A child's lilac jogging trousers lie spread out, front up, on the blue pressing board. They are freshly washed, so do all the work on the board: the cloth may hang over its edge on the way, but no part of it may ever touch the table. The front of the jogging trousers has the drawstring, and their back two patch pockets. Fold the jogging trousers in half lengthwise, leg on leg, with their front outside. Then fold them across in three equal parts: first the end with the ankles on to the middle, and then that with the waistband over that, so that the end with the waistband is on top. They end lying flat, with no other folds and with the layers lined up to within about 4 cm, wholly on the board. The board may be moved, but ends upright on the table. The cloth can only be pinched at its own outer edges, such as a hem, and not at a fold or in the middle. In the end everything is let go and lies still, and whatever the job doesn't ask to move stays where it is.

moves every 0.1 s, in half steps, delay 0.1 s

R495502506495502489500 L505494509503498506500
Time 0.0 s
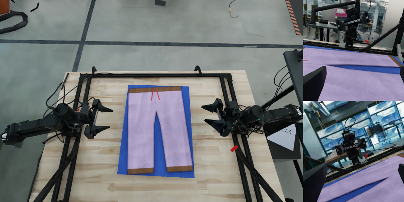C565 R555670314402485512505540592080 L451684311600497493493485401080

R491502511490504481500 L508490517507496513500
R482506520480510464490 L521482532513492526490
R475512529473516451490 L530482543516490536490
R472514537466524446486 L540476559516492538485
R471518541462528446492 L547480569514494538491
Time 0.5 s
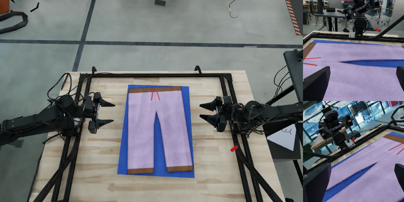C565 R551672319403515521525548584069 L455680318599517500501494400070

R471522543462534446488 L556492580510496537487
R473526545462538446492 L559506587508496539491
R477534544463542448488 L558520599504498539487
R481538548463544448492 L555532602502500536491
R483540546467546452489 L549544604499500532488
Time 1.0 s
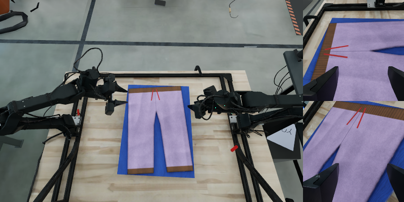C565 R543680330433566534572547551051 L468681340587550505504502400051

R487540545471546455492 L544552601497502530492
R492536535478540461491 L531552590493502523491
R496530534481536468495 L522550579494502519495
R497526524486526476495 L514542558495502513495
R500518518492520483500 L509534543497502510500
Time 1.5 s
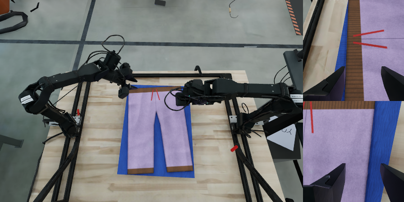C565 R541690340473590533596525512038 L476693363574567502503499400038

R501510508497510492500 L504520521
R500502504 L501508506
hold
hold
hold
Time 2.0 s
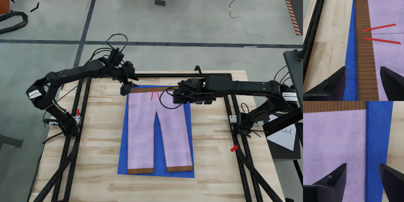C565 R541691342480592532598519506036 L477696367572569501502499400036

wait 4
R495524506 L518516502
R489550511 L534534506
R486568517 L544548505
R490574517 L546552501500498498500
R495560512 L530546499
R498544504 L512538499
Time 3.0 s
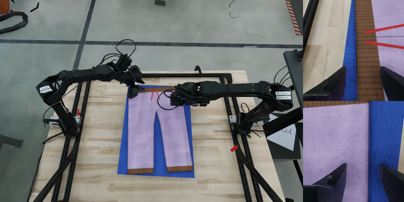C565 R539704345480592533598519505036 L485705367572569500502498400036

R498520500498500500465 L502522502500500500464
R500508500498500500465 L502506500500500500464
R500502500500500500478 L500498500500500500476
R500502498500500500488 L500498500502500500489
R500502498500500500488 L500500500502500500489
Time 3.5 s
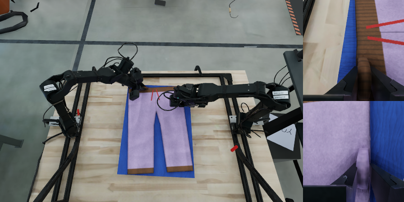C565 R539709346480592532598520505013 L486710367572569501503498400012

R502502500500500498488 L500500500500500500489
hold
hold
hold
hold
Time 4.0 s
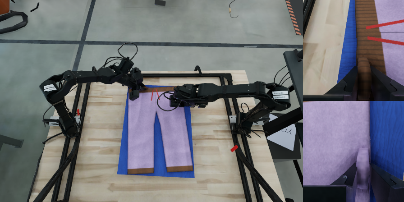C565 R539709346480593532598519505013 L486710367572569501503498400012

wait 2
R500496498505500509490 L500486496504500500490
R501492494512500517490 L501472494510500501490
R501488492520500524490 L503460490514500499490
R503488490523500527490 L503454486514500499490
R503488492529498531490 L504450482516500500490
R501488494533496534490 L504448480518500502490
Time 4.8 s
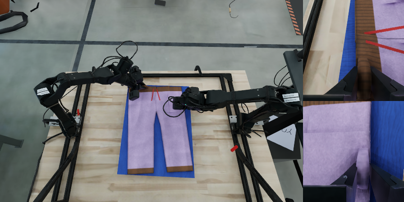C565 R539707344467585542594532509013 L487703365572569506503506400012

R502484496541494532490 L505438476524502501490
R504480498547494533490 L505432474528502501490
R508472505555492530490 L505418470536502502490
R509462507562490527490 L506408464540500502490
R511442513568490519490 L508392461548500499490
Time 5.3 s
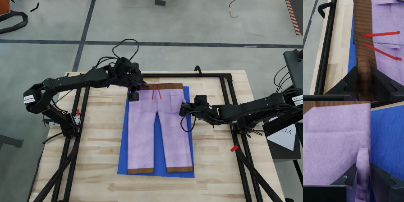C565 R540703343444551565581551530013 L488687359572567520500528404012

R512426519573492516490 L508382459556500500490
R512404519569492513490 L507372456562502501490
R512388515563492511490 L507366456562500501490
R511372511555490508490 L507362456564500499490
R511368507550488505490 L506362458566500499490
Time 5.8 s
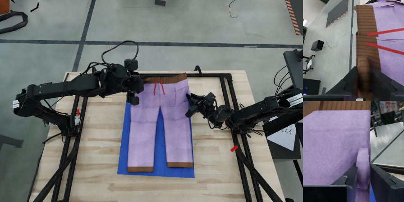C565 R543679346432496574570530565012 L491654348573547550498574433012

R512360505540488506490 L504362464562500499490
R512360503534490504490 L503362468554500500490
R508356503528488503490 L503364470550500499490
R506358505524484503490 L505366470548502499490
R502362514520484502490 L504370478544502499490
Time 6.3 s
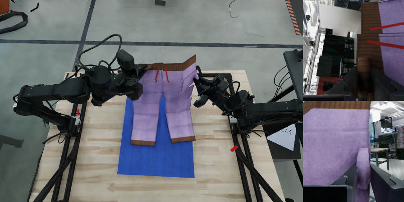C565 R544645347425473561561509579012 L493618340575516565499598478012

R500364520516484502490 L502374484540500498490
R493376531512488499490 L501386488536500498490
R488384541510494499490 L501394492534500498490
R469408561508492501490 L502416500530502499490
R456426576506486503490 L503434508528504499490
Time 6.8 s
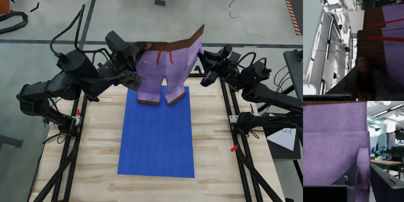C565 R542615355420467549552500585012 L494589337576492565500599512012

R437446582502478500490 L506454517524508499490
R427456581502476500490 L510464521520510498490
R415470577502470500490 L511478533514514499490
R408482575502466500490 L514488542510518499490
R401490564502456500490 L518496554506524501490
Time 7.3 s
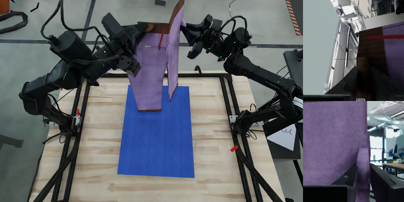C565 R526605374412466535537499593012 L495579342580481557503596528012

R394492553502446500490 L522500559504528500490
R405494542502444500490 L527500571504532500490
R418496532502446498490 L532502580506534499490
R444494518502460500490 L525504567508528499490
R461496508502470500490 L519502546510522497490
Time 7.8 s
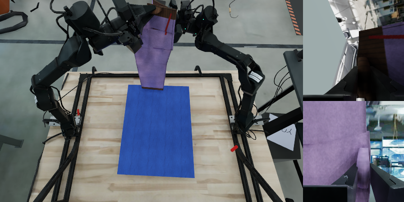C565 R500605388406467490490500599012 L502579362592479533511595529012

R482496502502484502490 L510498521506512497490
R496496498502494500490 L503498506
R502494498
R502496500
R502494496
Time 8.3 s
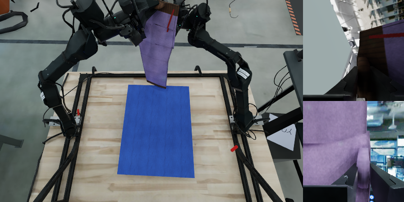C565 R496606388407467481480500598012 L505579367594476525515594532012

R502496498
R500496498
hold
hold
hold
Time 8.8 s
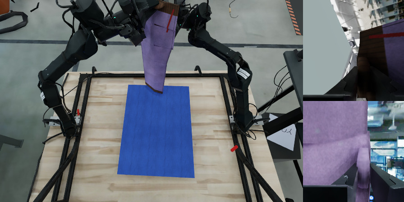C565 R497605388408467481480499598012 L504579367594476525515594532012

hold
hold
hold
hold
hold
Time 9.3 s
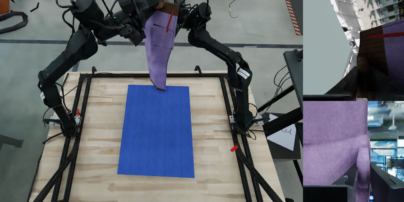C565 R497605388408467481480499598012 L504579367594476525515594532012

hold
hold
hold
hold
hold
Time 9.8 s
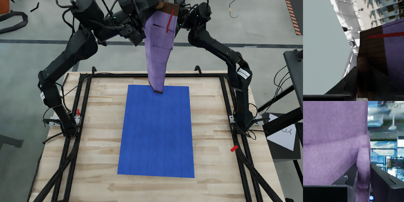C565 R497605388408467481480499598012 L504579367594476525515594532012

hold
hold
hold
hold
hold
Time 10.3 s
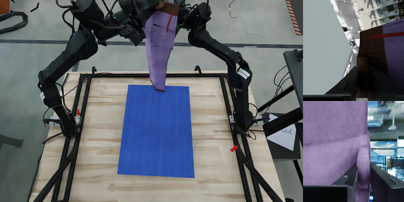C565 R497605388408467481480499598012 L504579367594476525515594532012

hold
hold
hold
hold
hold
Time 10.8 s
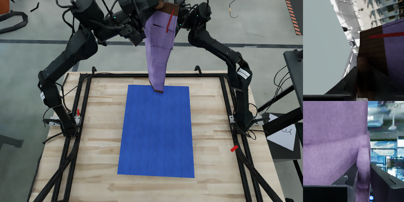C565 R497605388408467481480499598012 L504579367594476525515594532012

hold
hold
hold
hold
hold
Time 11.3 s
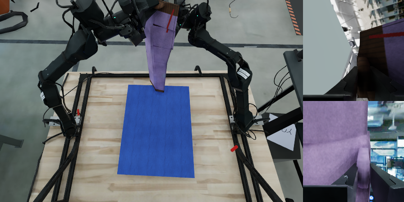C565 R497605388408467481480499598012 L504579367594476525515594531012

hold
hold
hold
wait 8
R494504485500494500490 L499506492496498504490
R483510470500486500490 L498512482489498505490
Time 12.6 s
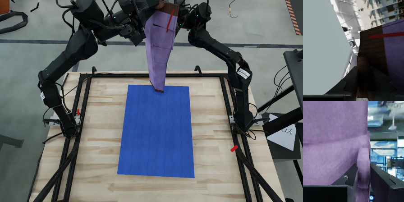C565 R497605388408467480480499598012 L504580366594477526515594531012

R478516459500482500490 L497514476485498506490
R476518457500480500490 L495516473483498506490
R479518453502482498490 L493518471483498508490
R479516452502482498490 L493520471483498508490
R481520452502482498490 L493522469483498508490
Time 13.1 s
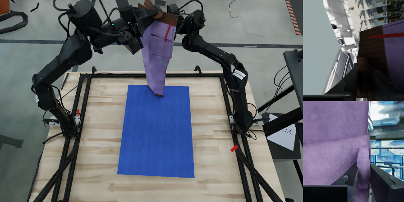C565 R492608379411467468466500594012 L503583360594485529509597521012

R481522452502482500490 L496524465481496508490
R483528452502486498490 L494528463479496508490
R483532452502488498490 L494532463479496510490
R485538452502490498490 L494538461477494510490
R487540450504492500490 L492542459475494509490
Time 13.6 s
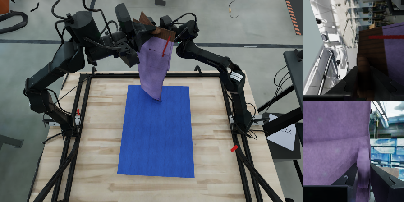C565 R487614367416469456454498589012 L502590351594497534501600505012

R487544448502492498490 L491546453473494509490
R488546444502492498490 L491550449473494511490
R488546440504494500490 L490550443473492509490
R487548436506494501490 L490552439475492509490
R486550428506494499490 L488554428477490508490
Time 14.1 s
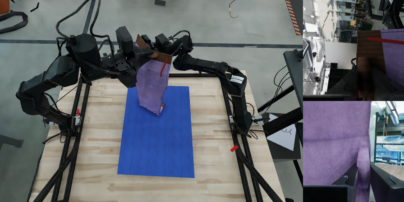C565 R484626353419471449448497585012 L499601338592514538492598483012

R484550424506494497490 L486556422479490506490
R484558420508496497490 L489566418481492506490
R484566420510498497490 L487572416481494506490
R483572418510492497490 L487578414481494506490
R483572418510488497490 L487582412479496506490
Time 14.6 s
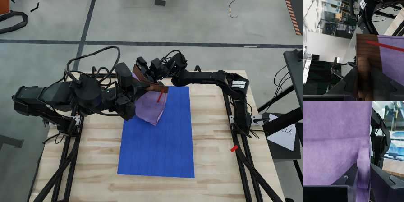C565 R481640333421476444444492582012 L496617317588526541488593466012

R483574416513486495490 L488584408479496506490
R483578412513486495490 L488586406479496506490
R483582414515486496490 L486590406479496504490
R483584416517488494490 L488596406481496504490
R484586420521492492490 L488600406485496504490
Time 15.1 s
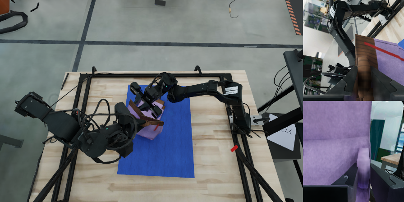C565 R476661309428487432433485573012 L491640291585538538486584448012

R486588424525494491490 L488604408487498505490
R485588430529496491490 L489606412487498505490
R485586432531498493490 L489606412488498503490
R488574440547506493490 L491606419490500503490
R491566449563510493490 L490608425490500503490
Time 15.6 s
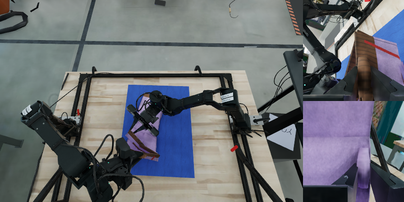C565 R473683290431509428429473565012 L487666268582544535485577439012

R491554457572508490490 L493604433488500503490
R490550459570504487490 L491598435486500502490
R492544461566504485490 L492590445488500503490
R492540465566504485490 L495584453490500503490
R491534469558502488490 L496572461492500503490
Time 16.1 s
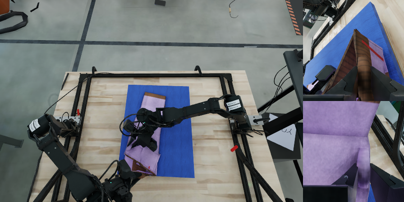C565 R471696280431550448428448546012 L485689253581549531483571432012

R493530475551502489490 L497560470494500503490
R492522483539502492490 L498542480496500502490
R493518487529502493490 L498532486496500502490
R497510494513500495515 L499516492
R500502498504500498515 L500506498
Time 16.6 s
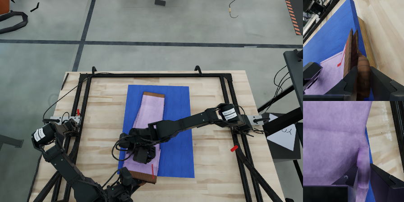C565 R470705274437573474423441522012 L484702246581552528482567428012

R500498500500500500512
hold
hold
hold
hold
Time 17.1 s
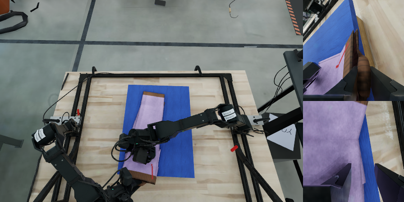C565 R470705274437573475422441522025 L484702246580552528482566428012

hold
hold
hold
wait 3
R512478505497502506500
R525458511497502512500
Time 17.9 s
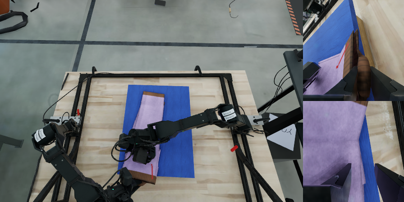C565 R470704274437573475423441522025 L484702246580553528482566428012

R535446548489516511506
R539448585481528506506
R540462615474540497511
R541474627471546493508
R549484630469550491512
